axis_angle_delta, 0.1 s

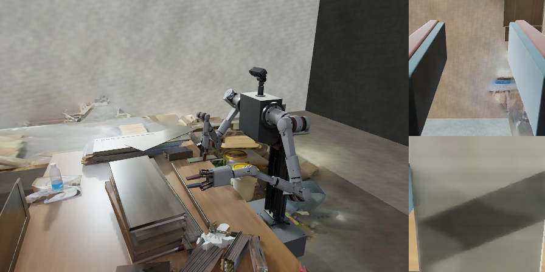R 427 -131 115, 11 0 -99, -2 -100 0, 62. L 751 569 358, 100 0 0, 0 1 -100, 31. Base. Head 0 35. Camera 1061 1551 949, -34 -88 -34, -93 36 0

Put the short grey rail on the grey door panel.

right position: 2.4 -2.0 1.7; rotation: 0.00 0.11 0.99 2.1; gripper: 5.5
left position: 0.0 0.0 0.0; rotation: -0.18 0.85 0.50 0.1; gripper: 3.2
base: 0.0 0.0 0.0
head: 0.0 -0.1
